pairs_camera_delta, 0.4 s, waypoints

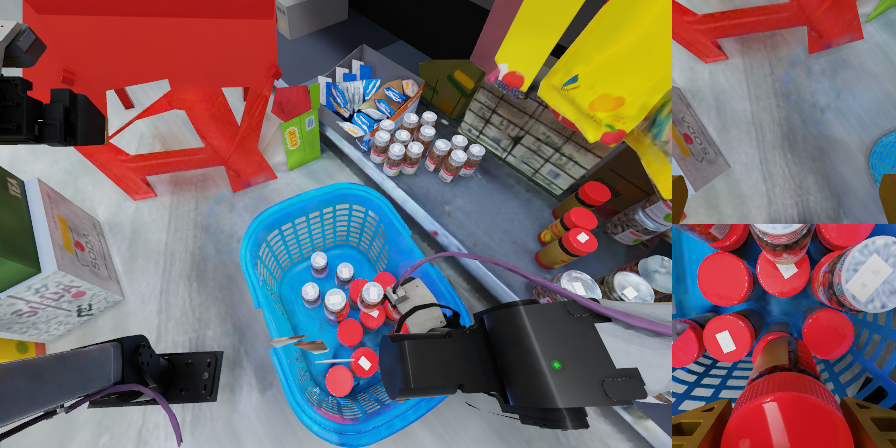R 121 192 437, -16 31 94, 89 -37 28, 50. L -361 -116 354, -4 2 100, 100 -1 4, 93. Camera 694, 2 -49 -87

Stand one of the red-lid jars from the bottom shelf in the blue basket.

R: position x=+4 y=+1 z=+11 rotation rx=+2.0 ry=+1.4 rz=-1.3 grip=-42 | L: position x=+0 y=+0 z=+0
